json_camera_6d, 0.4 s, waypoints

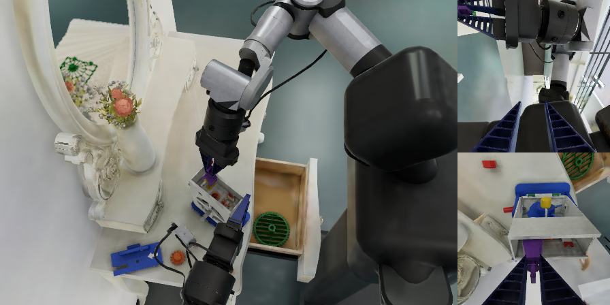R -48 51 988, -17 63 75, 77 56 -30, 18. L 37 105 802, 35 -81 46, 0 -49 -87, 36. Camera 1124, 0 -49 -87
{"right": {"position": [-0.048, 0.051, 0.988], "rotation": [0.613, -0.532, 0.584, 0.772, 0.562, -0.299], "gripper": 0.018}, "left": {"position": [0.037, 0.105, 0.802], "rotation": [-0.936, -0.304, 0.177, -0.004, -0.494, -0.869], "gripper": 0.036}}

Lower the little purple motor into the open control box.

{"right": {"position": [-0.047, 0.060, 1.004], "rotation": [0.615, -0.534, 0.581, 0.771, 0.561, -0.301], "gripper": 0.000}, "left": {"position": [0.037, 0.105, 0.802], "rotation": [-0.936, -0.303, 0.178, -0.005, -0.495, -0.869], "gripper": 0.036}}
